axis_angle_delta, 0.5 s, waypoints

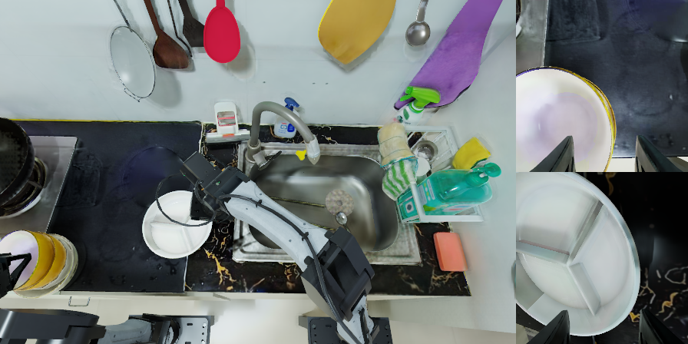R 280 145 280, 2 36 -93, 1 -93 -36, 43. L 147 512 387, 59 -5 -81, 0 -100 6, 40. Camera 63 14 1003, 43 -1 -90, 1 -100 1

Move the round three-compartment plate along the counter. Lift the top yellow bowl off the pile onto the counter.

right position: -0.7 -0.7 -6.9; rotation: -0.70 0.71 0.00 2.6; gripper: 4.1
left position: 0.4 -1.0 -6.0; rotation: 0.65 -0.60 0.47 0.9; gripper: 4.0
